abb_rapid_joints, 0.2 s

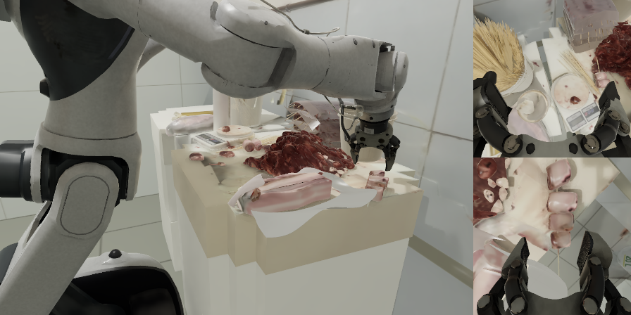R joints -25 -48 32 -60 -32 -24 58, 580 -316 88, 35 22 -91, 62 -78 5, 70. L joints 79 -53 -111 -124 38 -6 -77, 461 350 330, 78 -20 -59, -27 -96 -2, 121. Camera 14 -831 355, 35 87 -34, 93 -37 0
T_ROB_R: MoveAbsJ [-25.3,-47.7,31.9,-60.4,-32.3,-24.4,58.1], vmax, fine, tool0;
T_ROB_R: g_MoveTo 70.4;
T_ROB_L: MoveAbsJ [78.6,-52.9,-111.3,-124.1,37.6,-6.3,-76.7], vmax, fine, tool0;
T_ROB_L: g_MoveTo 120.6;

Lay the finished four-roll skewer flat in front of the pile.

T_ROB_R: MoveAbsJ [-25.1,-48.0,31.9,-58.6,-32.6,-25.7,57.3], vmax, fine, tool0;
T_ROB_R: g_MoveTo 71.2;
